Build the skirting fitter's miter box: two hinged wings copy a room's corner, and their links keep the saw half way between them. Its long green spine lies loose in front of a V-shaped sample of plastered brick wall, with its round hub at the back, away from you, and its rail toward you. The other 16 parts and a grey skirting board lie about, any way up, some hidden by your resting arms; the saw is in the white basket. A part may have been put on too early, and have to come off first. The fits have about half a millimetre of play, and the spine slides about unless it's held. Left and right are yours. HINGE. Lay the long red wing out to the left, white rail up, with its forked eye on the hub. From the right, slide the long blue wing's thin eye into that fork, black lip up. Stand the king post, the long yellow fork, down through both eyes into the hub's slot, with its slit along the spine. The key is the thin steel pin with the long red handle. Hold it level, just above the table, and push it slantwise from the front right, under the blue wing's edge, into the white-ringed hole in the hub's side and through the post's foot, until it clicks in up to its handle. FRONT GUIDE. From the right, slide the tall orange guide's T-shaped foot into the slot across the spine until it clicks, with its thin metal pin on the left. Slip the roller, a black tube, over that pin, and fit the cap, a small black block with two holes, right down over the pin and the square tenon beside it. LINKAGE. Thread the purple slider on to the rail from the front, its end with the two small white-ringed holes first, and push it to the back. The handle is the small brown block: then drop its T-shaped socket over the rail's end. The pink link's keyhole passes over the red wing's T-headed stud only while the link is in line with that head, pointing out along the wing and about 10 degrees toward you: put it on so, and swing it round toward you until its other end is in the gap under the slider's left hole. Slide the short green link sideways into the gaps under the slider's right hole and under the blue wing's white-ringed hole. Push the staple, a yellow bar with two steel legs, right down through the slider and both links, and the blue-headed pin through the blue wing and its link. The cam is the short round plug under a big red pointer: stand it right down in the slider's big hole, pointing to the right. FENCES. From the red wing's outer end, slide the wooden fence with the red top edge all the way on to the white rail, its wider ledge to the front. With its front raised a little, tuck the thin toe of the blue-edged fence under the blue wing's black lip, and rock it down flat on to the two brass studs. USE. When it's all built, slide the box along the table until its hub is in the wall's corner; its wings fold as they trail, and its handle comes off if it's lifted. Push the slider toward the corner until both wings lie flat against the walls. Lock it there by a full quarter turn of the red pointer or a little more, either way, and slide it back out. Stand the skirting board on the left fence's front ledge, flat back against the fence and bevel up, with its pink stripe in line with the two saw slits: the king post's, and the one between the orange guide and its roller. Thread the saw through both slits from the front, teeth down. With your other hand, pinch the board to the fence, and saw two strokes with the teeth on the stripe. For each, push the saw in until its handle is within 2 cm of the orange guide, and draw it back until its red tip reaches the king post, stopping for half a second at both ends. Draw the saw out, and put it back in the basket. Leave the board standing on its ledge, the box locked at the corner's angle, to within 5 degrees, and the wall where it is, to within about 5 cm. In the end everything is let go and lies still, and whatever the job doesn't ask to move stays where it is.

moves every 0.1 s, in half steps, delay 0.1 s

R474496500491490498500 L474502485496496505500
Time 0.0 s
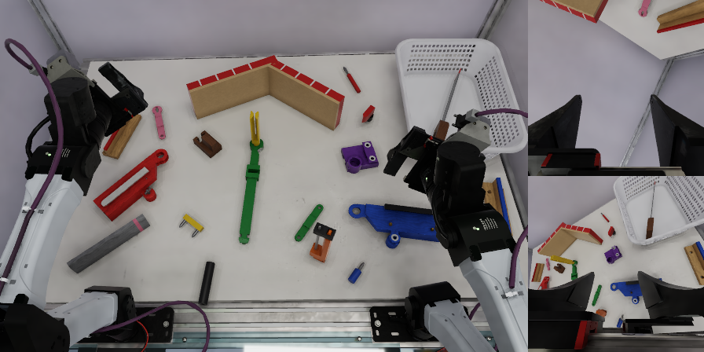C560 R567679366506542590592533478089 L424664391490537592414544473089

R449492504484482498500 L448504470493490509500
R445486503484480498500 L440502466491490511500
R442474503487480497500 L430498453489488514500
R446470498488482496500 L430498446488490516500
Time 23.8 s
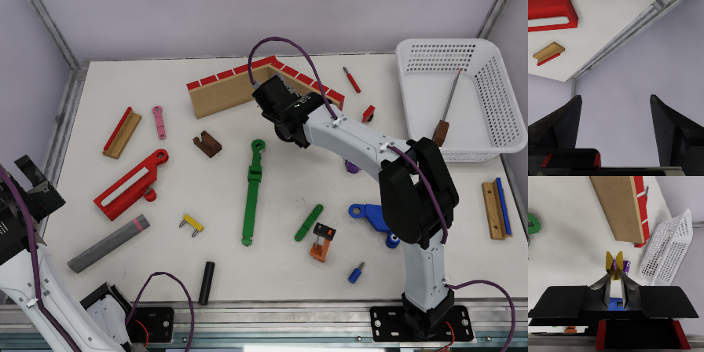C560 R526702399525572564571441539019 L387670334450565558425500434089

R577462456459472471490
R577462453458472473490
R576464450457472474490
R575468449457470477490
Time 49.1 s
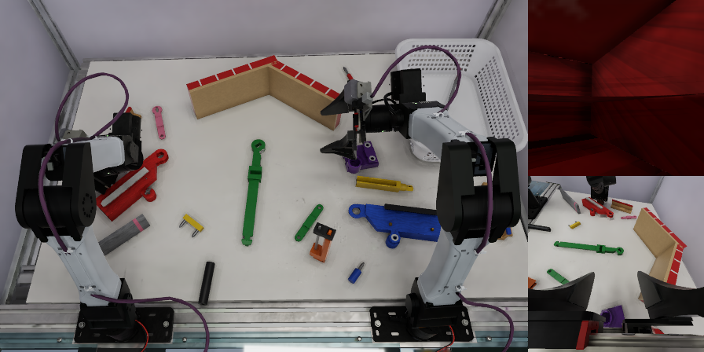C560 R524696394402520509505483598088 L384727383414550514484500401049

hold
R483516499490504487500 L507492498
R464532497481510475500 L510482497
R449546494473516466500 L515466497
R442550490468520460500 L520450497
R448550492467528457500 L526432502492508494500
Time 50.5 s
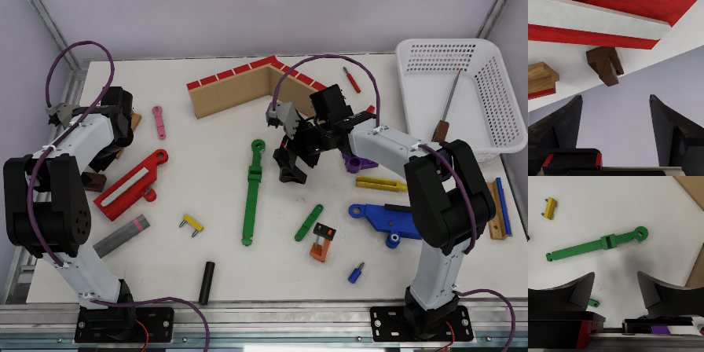C560 R504715385428567518529506595088 L389711380423562513466477409088

R472482501509562469500 L533466487461544475500
R473470502515564474500 L530468488466546476500
R472460504522566479500 L529470489466546476500
R473450502527566485500 L528470494468548476500
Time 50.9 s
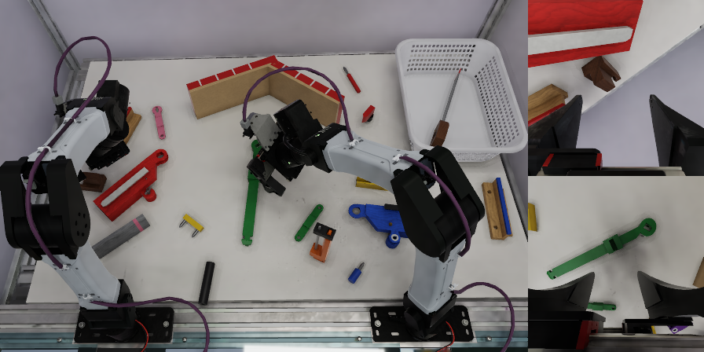C560 R498719380447579530549500587088 L393709377432572512447463423088

R473440502530566490500 L527470498471548475500
R474428500535566497500 L528474499474548475500
R476420499540566501500 L528474496474550475500
R475412496545566507500 L528474499477552474500
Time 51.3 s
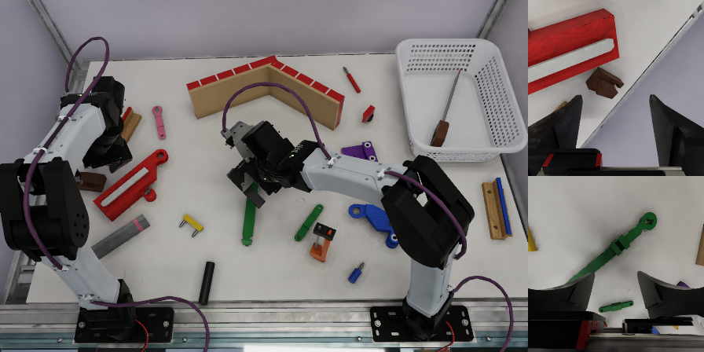C560 R493718374466581549569486571088 L395708375444582511428457446088

R476406494547564511500 L529472502480552474500
R488414506540550513500 L530474503481552473500
R498424519530538513500 L529474505482554474500
R508434529524528511500 L531476506485554473500
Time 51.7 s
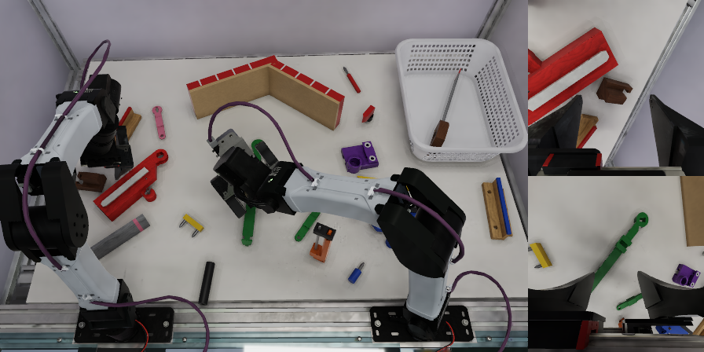C560 R488713369478573565581476554088 L398708373455589510414460469088

R508442529518520509500 L531478506485556473500
R503444525515516509500 L532478507488556473500
R500444523515514509500 L530478510491556473500
R500450520514510508500 L531480512492556471500
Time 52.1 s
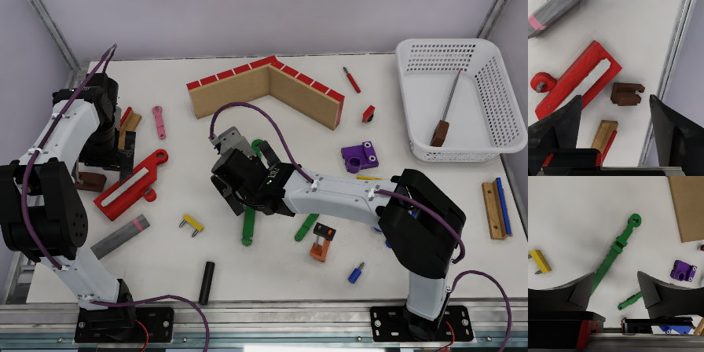C560 R488711371481570569584475548088 L401708372467594509406467495088

R502466514511508506500 L531482512495558471500
R504486508504504501500 L533486516498558470500
R502502504 L535490517498560470500
R500508500 L535498517500560470500
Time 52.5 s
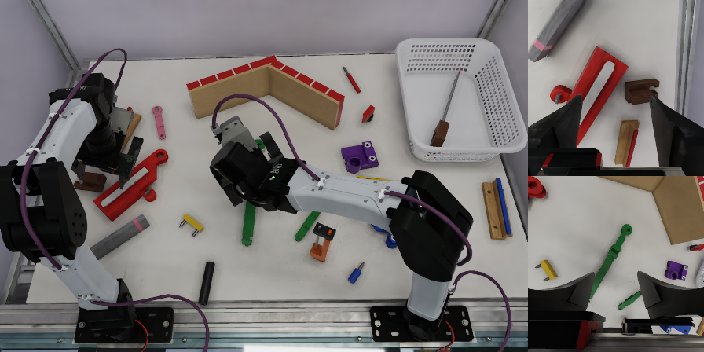C560 R488704373481565574587476543088 L403709372480598509404479520088

R500510500 L536506515500560470500
R500510500 L536520515502556471500
R500510500 L536530513504552472500
R500510500 L535534514504546475500
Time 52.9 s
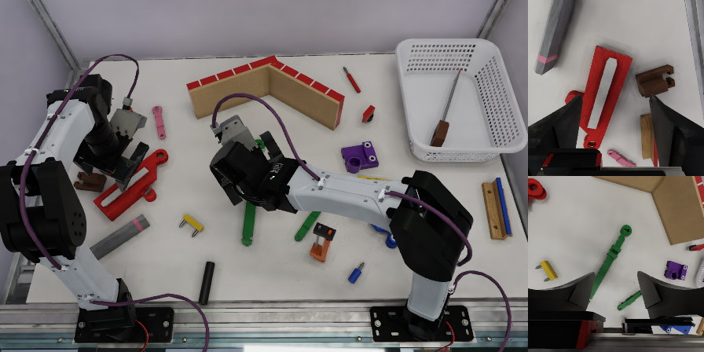C560 R489704373482564574587476543088 L406711372493599509411489543088

R498510499 L529520518506532479500
R498510499 L526516522509528482500
R497510498 L525516520509524482500
R497510498 L525522514506522482500
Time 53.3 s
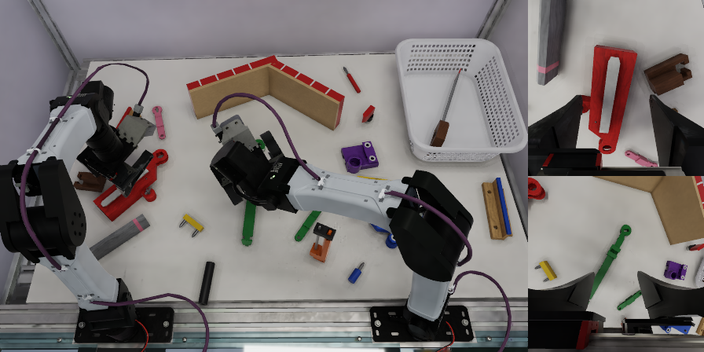C560 R489704373482565574587476543088 L408715372500600510418494556088

R497508498 L525520514506522482500
R497506498 L525518517506520482500
L526518515506520482500
L525518514505518484500
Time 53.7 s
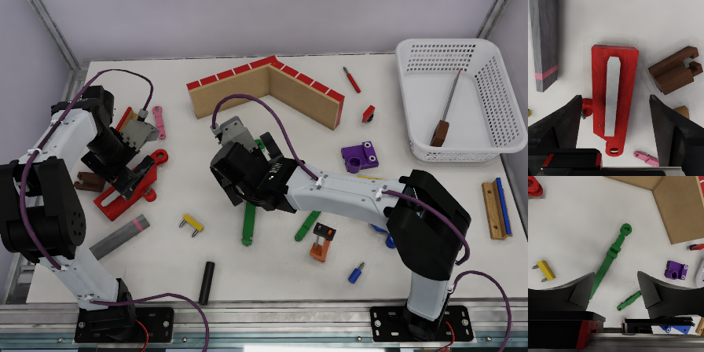C560 R489705373482565574587475543088 L409717372504599510422497563088

L521514512504514485500
L520510513503510487500
L519506512504506488500
L519506512501504488500
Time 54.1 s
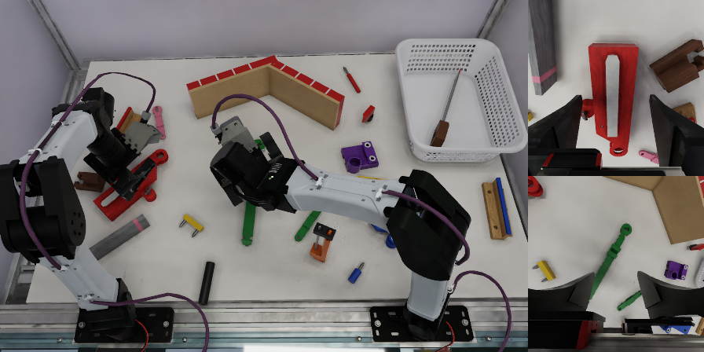C560 R489705373482565574587475543088 L409719373506599511425498566088

L518506509501504488500
L518506509501504488500
L515504509503504490500
L511502509503502492500
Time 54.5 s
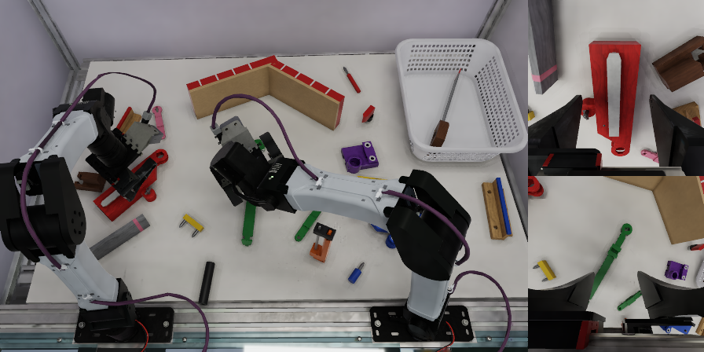C560 R489705373482565574587475543088 L410719373508599510426499567088

L507500508
L502500504
hold
hold
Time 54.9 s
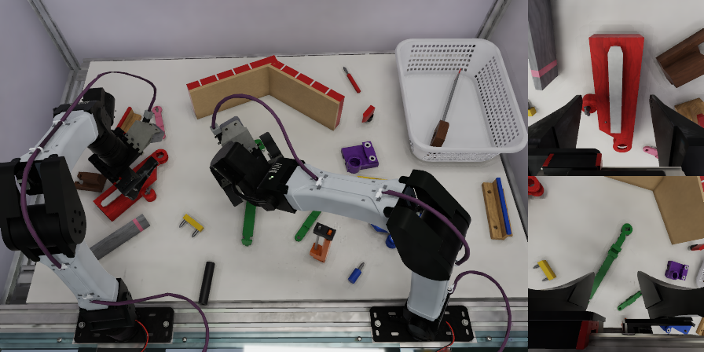C560 R489705373482565574587475543088 L412720374512599511426501568088

hold
L496514505503500502500
L495526509
L495530509506500502500
L494534501502500501500
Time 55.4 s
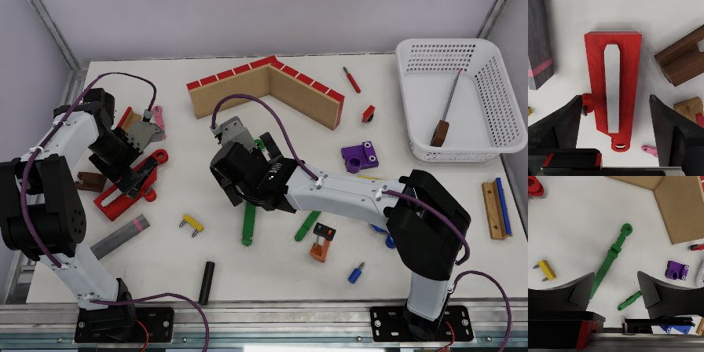C560 R489705373482565574587475543088 L412720375512598513426500568088

L495530496
L496526495
L498520493499500502500
L498520493
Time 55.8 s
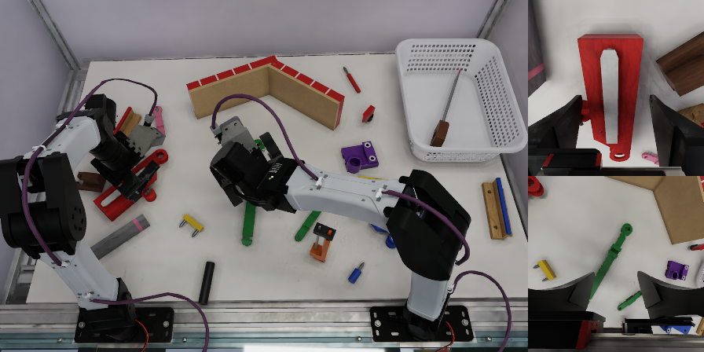C560 R489705373482565574587475543088 L411725375512598514426499568088

L498520493496500502500
L497520490
L498518486
L498516486
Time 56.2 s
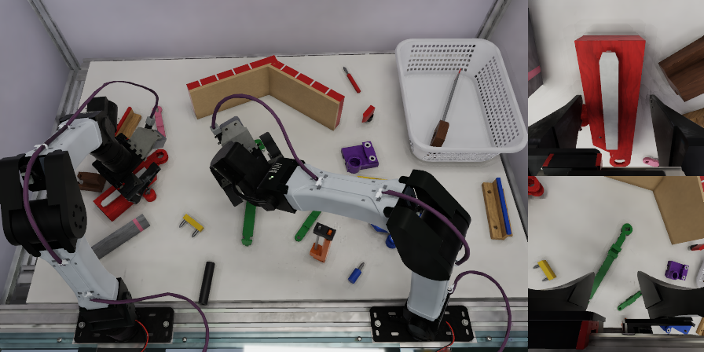C560 R489705373482565574587475543088 L411727375512598513426500568088

L497512488
L497508490
L498506493
L498504493
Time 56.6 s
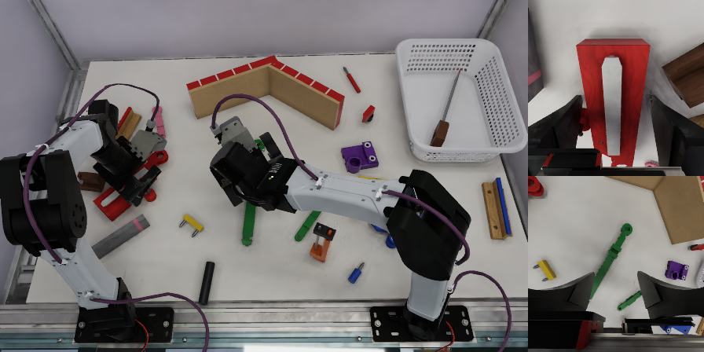C560 R489705373482565574587475543088 L411728374512598513426500568088

L497504490
L497504490
L499502492
L498500496
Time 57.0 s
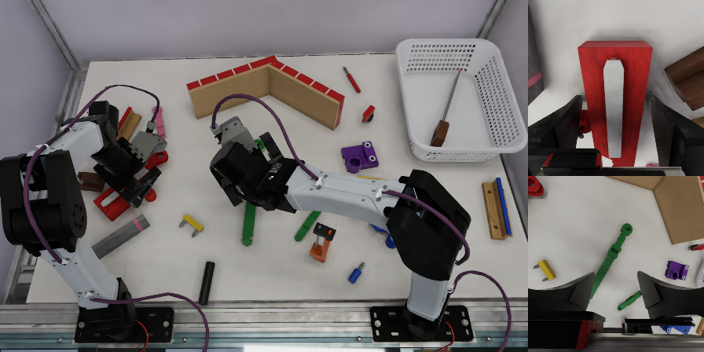C560 R489705373482565574587475543088 L411729373512599512426501568088

L496498499
L497498500
L497496500
hold
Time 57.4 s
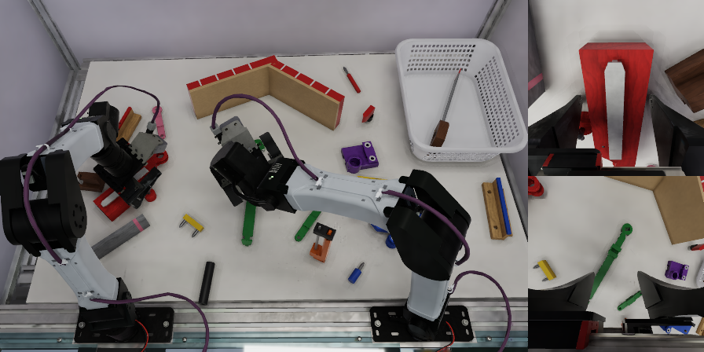C560 R489705373482565574587475543088 L411729373512599512426501568088

hold
L500498500498500499460
L500498500498500499460
L500498500498500499460
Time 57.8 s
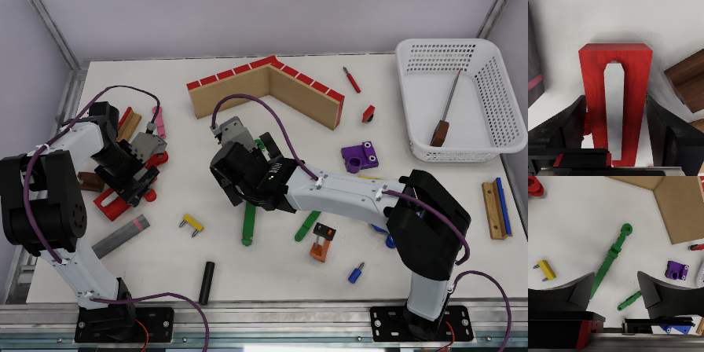C560 R489705373482565574587475543088 L411729373511599512426500568076

L500498500500500500460
L500498500500500500460
L500498500500500500460
hold
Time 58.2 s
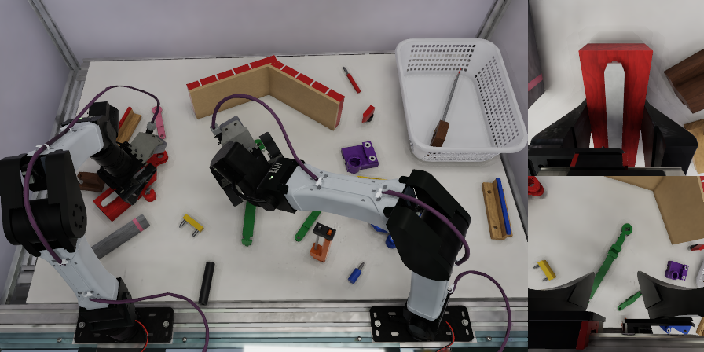C560 R489705373482565574587475543088 L411729373511599512426500568058

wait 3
R503506500507500508500 L500480500
R504514498513500515500 L500464500
R511522493519502525500 L516452522500510500490
R517516491524502528500 L529446548503520500490
R504486498524502528500 L547448574506532499490
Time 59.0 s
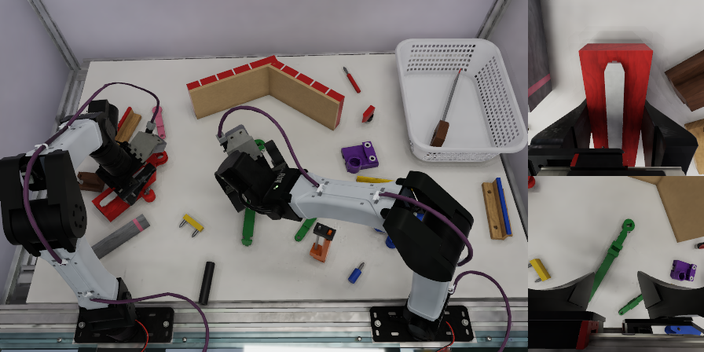C560 R491712372480564575587477543088 L411726373512599510427502568058

R492462507520502526500 L562466576502542501490
R485456509518502519500 L562486553496540499490
R495468504511502511500 L564492545493540499490
R503478500508502506500 L566488546496540499490
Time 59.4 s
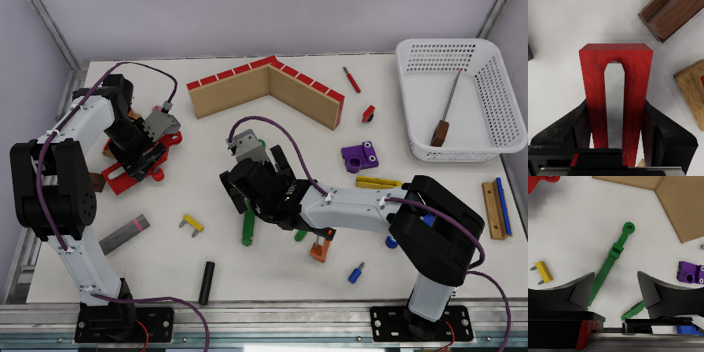C560 R490711372474557578589483542088 L418720385512599510440499580058

R505482496508502503500 L563484546498536499490
R506484495506502502500 L572486548500538497490
R505492496 L583488544497540498490
R504498498 L576492539497536498490
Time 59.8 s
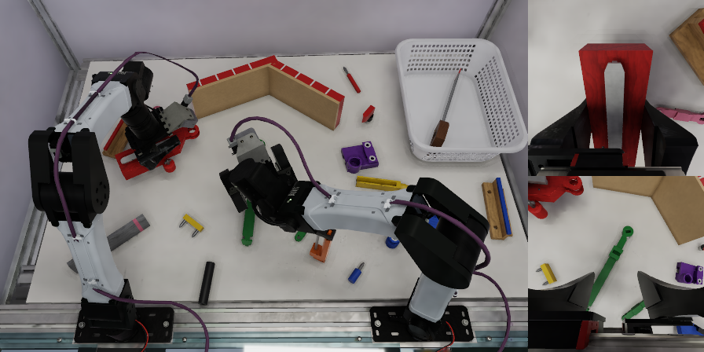C560 R490709372474554580590484541088 L426718392513599507455499589058

R504504501 L583494536497538498490
R504506501 L586496529497540498490
R503504500 L582494525498538496490
R503504500 L588498523498540496490
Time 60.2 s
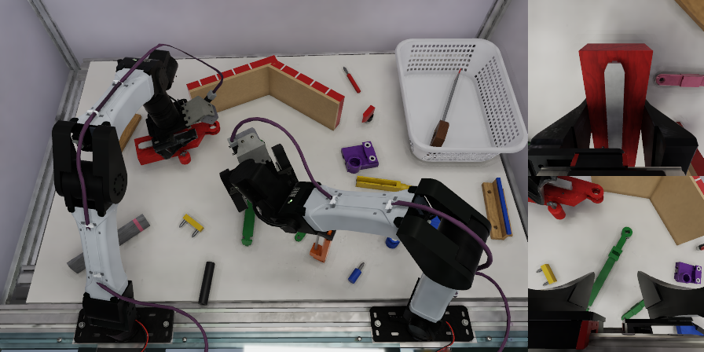C560 R490708372474553581590484540088 L435718398513599505469500595058

R503504500 L592498518496540495490
R503504500 L585498515498536496490
L585502510498536496490
L577504502495532496490
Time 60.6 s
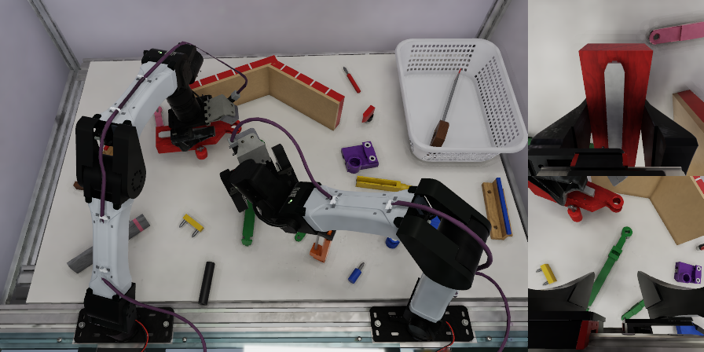C560 R490708372474553581590483540088 L446718404514599503487499599058

L570504504495530496490
L553504500496522495490
L535514497498514496490
L523518493498508496490
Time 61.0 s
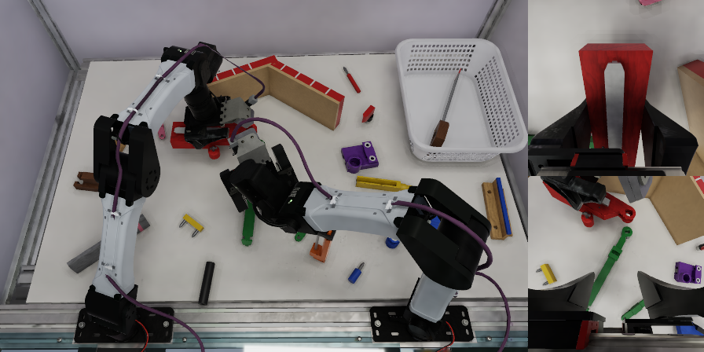C560 R490708372474553581590483540088 L456719405515599500502500600058

L519524495498506496490
L518530493498504496490
L520530497
L521524499
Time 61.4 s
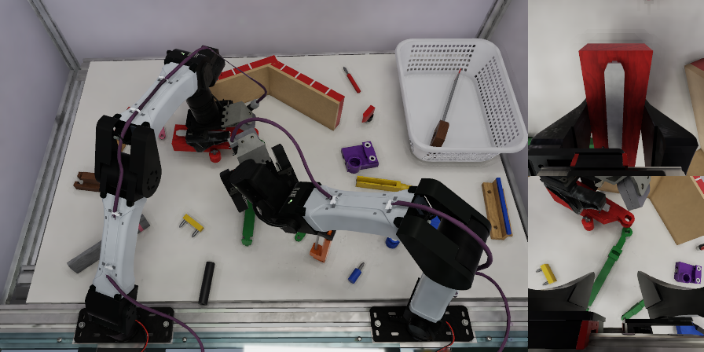C560 R490708372474553581590483540088 L456720404514599498504501600058

L522520502501504496490
L520520500
L521522499
L520524497
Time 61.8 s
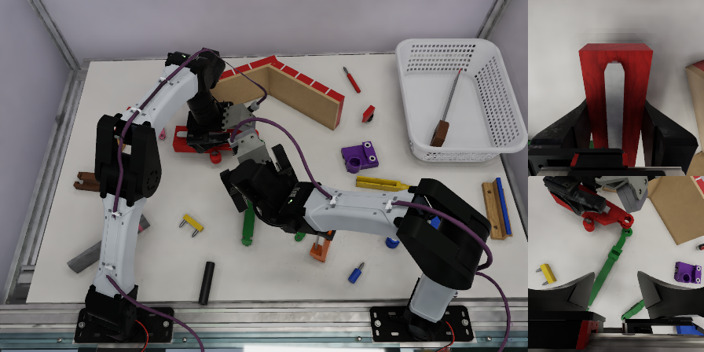C560 R490708372474553581590483540088 L456722405514599499504501600058

L518522496
L518520496
L519518495
L519516495
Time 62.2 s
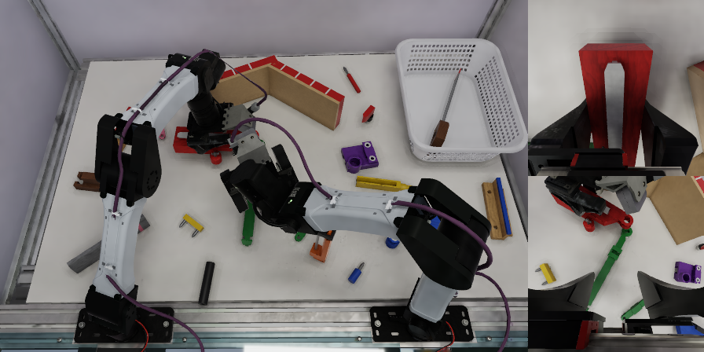C560 R490709372474553581590483540088 L456723405515599499504500600058

L519516495
L515514497
L512510497
L510506497
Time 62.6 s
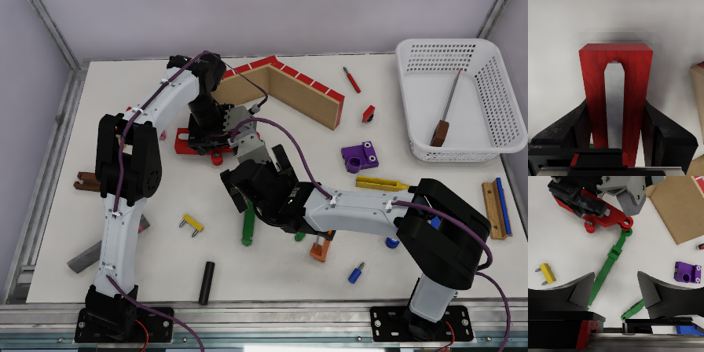C560 R490709372474553581590483540088 L457725404515599499504501600058

L506502499
hold
hold
hold
